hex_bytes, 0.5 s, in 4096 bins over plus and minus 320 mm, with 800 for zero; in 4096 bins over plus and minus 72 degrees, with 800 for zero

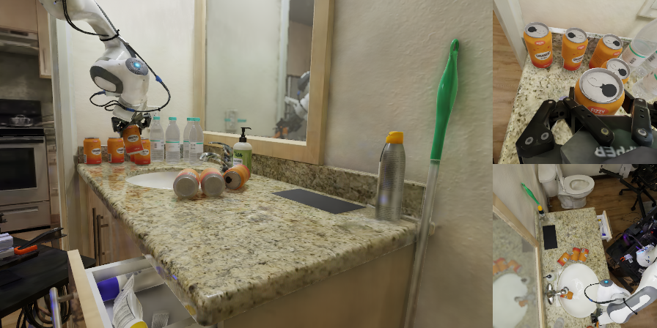R -457 69 1209, -34 65 68, 82 -15 55, 66. Camera 211, 0 15 99, 100 -3 0

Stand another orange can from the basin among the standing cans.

8C17A48318158798A5B10
